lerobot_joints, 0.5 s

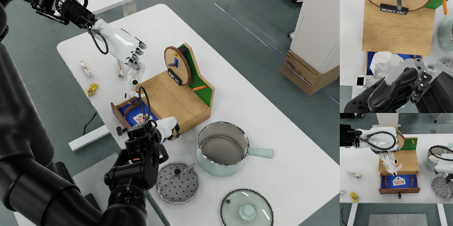R joints 77 -65 1 118 -115 20 1, 348 -200 164, -21 13 -97, 66 75 -4, 37, tips -68 129 181, -66 181 195, -65 125 143, -84 131 130, -103 137 119. L joints -87 45 -12 -105 127 -14 -14, 407 39 275, 27 -12 -96, 13 -98 16, 16, tips 38 116 194, 42 167 209, 45 124 154, 66 127 145, 87 134 139. Camera 105 -620 998, 32 50 -81, 84 -55 0
{"right_j1.pos": 77.1, "right_j2.pos": -64.6, "right_j3.pos": 1.4, "right_j4.pos": 117.6, "right_j5.pos": -114.6, "right_j6.pos": 20.4, "right_j7.pos": 0.7, "right_grip.pos": 42, "right_thumb_x.pos": -67.5, "right_thumb_y.pos": 129.4, "right_thumb_z.pos": 181.0, "right_index_x.pos": -66.1, "right_index_y.pos": 180.6, "right_index_z.pos": 195.3, "right_middle_x.pos": -65.4, "right_middle_y.pos": 125.1, "right_middle_z.pos": 142.7, "right_ring_x.pos": -83.7, "right_ring_y.pos": 130.9, "right_ring_z.pos": 130.4, "right_little_x.pos": -102.5, "right_little_y.pos": 137.2, "right_little_z.pos": 119.4, "left_j1.pos": -87.2, "left_j2.pos": 45.3, "left_j3.pos": -12.5, "left_j4.pos": -104.8, "left_j5.pos": 126.7, "left_j6.pos": -13.7, "left_j7.pos": -14.1, "left_grip.pos": 17, "left_thumb_x.pos": 38.2, "left_thumb_y.pos": 116.3, "left_thumb_z.pos": 194.4, "left_index_x.pos": 41.7, "left_index_y.pos": 167.3, "left_index_z.pos": 208.6, "left_middle_x.pos": 45.4, "left_middle_y.pos": 124.1, "left_middle_z.pos": 154.4, "left_ring_x.pos": 66.1, "left_ring_y.pos": 127.1, "left_ring_z.pos": 145.3, "left_little_x.pos": 86.7, "left_little_y.pos": 133.9, "left_little_z.pos": 139.1}

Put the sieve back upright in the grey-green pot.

{"right_j1.pos": 65.6, "right_j2.pos": -66.7, "right_j3.pos": -6.5, "right_j4.pos": 117.7, "right_j5.pos": -134.2, "right_j6.pos": 11.2, "right_j7.pos": -15.3, "right_grip.pos": 49, "right_thumb_x.pos": -67.4, "right_thumb_y.pos": 129.9, "right_thumb_z.pos": 180.7, "right_index_x.pos": -66.3, "right_index_y.pos": 179.8, "right_index_z.pos": 195.4, "right_middle_x.pos": -65.4, "right_middle_y.pos": 125.1, "right_middle_z.pos": 142.7, "right_ring_x.pos": -83.7, "right_ring_y.pos": 130.9, "right_ring_z.pos": 130.4, "right_little_x.pos": -102.5, "right_little_y.pos": 137.2, "right_little_z.pos": 119.4, "left_j1.pos": -101.8, "left_j2.pos": 27.4, "left_j3.pos": 4.1, "left_j4.pos": -92.6, "left_j5.pos": 141.1, "left_j6.pos": -17.8, "left_j7.pos": -12.8, "left_grip.pos": 0, "left_thumb_x.pos": 38.1, "left_thumb_y.pos": 116.0, "left_thumb_z.pos": 194.4, "left_index_x.pos": 41.7, "left_index_y.pos": 167.0, "left_index_z.pos": 208.6, "left_middle_x.pos": 45.4, "left_middle_y.pos": 124.1, "left_middle_z.pos": 154.4, "left_ring_x.pos": 66.1, "left_ring_y.pos": 127.1, "left_ring_z.pos": 145.3, "left_little_x.pos": 86.7, "left_little_y.pos": 133.9, "left_little_z.pos": 139.1}
